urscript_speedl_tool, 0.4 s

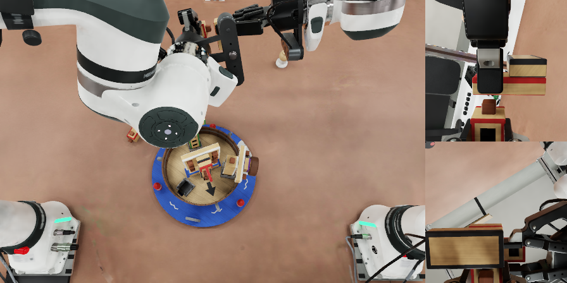R 18 447 430, -97 23 -5, -7 -49 -87, 31. L -34 451 416, 7 49 87, 22 84 -49, 32. Camera 849, 0 95 32, 100 0 0

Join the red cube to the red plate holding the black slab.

speedl(in_tool([0.000, 0.000, 0.000, 0.00, 0.00, -0.01]), a=5) # right
rq_move(255) # right
speedl(in_tool([0.006, -0.001, 0.001, 0.00, 0.00, 0.00]), a=5) # left
rq_move(254) # left
